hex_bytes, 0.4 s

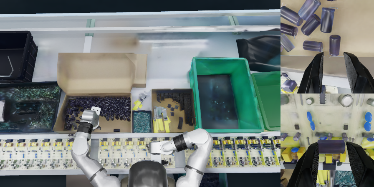R 65 933 93, 2 100 9, -100 2 -2, 35. L -272 952 213, -25 97 3, 96 25 -14, 27. Camera 1006, -1 92 39, 100 1 0

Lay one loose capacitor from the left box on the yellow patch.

7FA8088207E080B820A77800800800800800800ACB
